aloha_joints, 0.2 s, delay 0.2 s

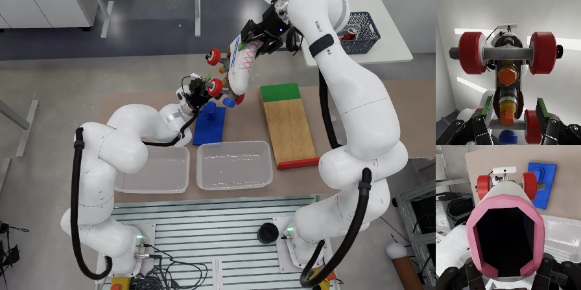R joints 4 2 10 -73 32 86 23, 518 -132 509, 1 56 -83, -2 -83 -56, 64. L joints -28 29 1 -115 -144 56 56, 516 -28 371, 0 -55 84, -1 84 55, 63. Camera -146 5 1179, 43 -3 -90, -5 -100 1
[-0.489, 0.515, 0.025, -2.012, -2.519, 0.985, 0.973, 0.72, 0.065, 0.037, 0.181, -1.270, 0.565, 1.494, 0.408, 0.73]

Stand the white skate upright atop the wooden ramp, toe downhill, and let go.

[-0.494, 0.515, 0.027, -2.010, -2.514, 0.990, 0.980, 0.73, 0.045, 0.033, 0.153, -1.315, 0.471, 1.485, 0.311, 0.26]
